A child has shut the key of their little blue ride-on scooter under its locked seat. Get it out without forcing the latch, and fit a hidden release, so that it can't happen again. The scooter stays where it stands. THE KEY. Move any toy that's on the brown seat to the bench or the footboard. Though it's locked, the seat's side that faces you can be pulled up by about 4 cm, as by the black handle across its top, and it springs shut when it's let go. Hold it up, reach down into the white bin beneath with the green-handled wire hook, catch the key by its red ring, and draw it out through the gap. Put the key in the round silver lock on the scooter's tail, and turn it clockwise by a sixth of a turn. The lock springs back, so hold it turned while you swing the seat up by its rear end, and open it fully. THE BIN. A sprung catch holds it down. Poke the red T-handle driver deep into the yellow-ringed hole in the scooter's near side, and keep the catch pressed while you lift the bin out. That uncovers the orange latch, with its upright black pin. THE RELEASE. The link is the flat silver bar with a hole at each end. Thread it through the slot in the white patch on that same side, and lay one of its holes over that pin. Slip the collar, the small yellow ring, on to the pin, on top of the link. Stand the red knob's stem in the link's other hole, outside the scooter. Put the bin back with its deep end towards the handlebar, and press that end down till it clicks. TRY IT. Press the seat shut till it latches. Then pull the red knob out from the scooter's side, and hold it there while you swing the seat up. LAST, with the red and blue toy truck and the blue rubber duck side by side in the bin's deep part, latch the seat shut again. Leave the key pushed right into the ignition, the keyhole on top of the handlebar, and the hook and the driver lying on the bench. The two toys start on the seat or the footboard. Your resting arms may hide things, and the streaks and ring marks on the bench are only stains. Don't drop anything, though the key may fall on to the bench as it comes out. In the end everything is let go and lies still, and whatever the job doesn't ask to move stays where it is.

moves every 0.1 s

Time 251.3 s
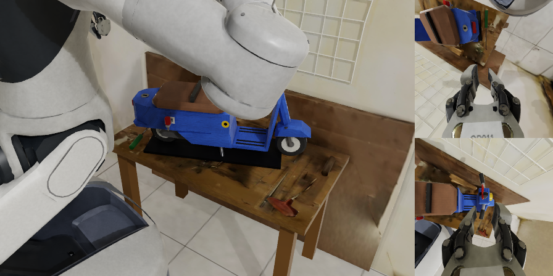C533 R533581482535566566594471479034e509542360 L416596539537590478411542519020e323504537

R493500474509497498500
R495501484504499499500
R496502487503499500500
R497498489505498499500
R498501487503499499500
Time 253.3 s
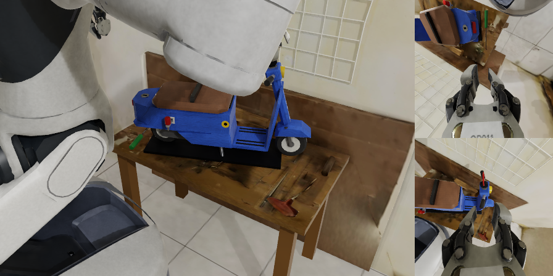C533 R529580469533552578594471479034e501525342 L416596539537590478411542519020e323504537

hold
hold
hold
hold
hold
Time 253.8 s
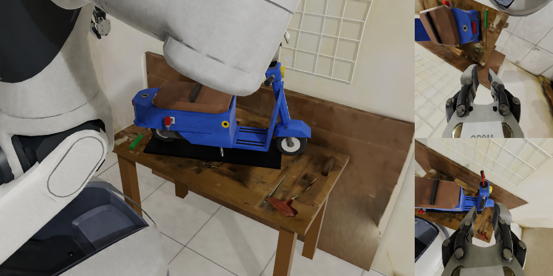C533 R529580469533552578594471479034e501525342 L416596539537590478411542519020e323504537

done
